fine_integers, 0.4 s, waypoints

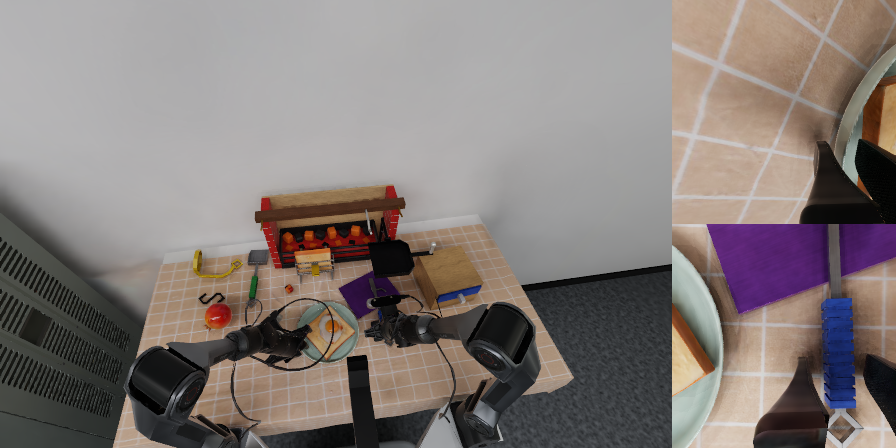R 250 -139 17, 44 3 -90, 10 -100 1, 44. L 215 111 22, 19 -35 -92, 43 -81 40, 23. Camera -121 14 939, 65 -4 -76, -10 -99 -3
25008,-13868,1661,-30456,-1544,-7039,4399,21486,11118,2206,26559,6703,1457,2286

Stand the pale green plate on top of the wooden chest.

20895,-12839,8254,-30269,-5086,-6823,4370,21699,16195,9979,27044,5099,3423,2394
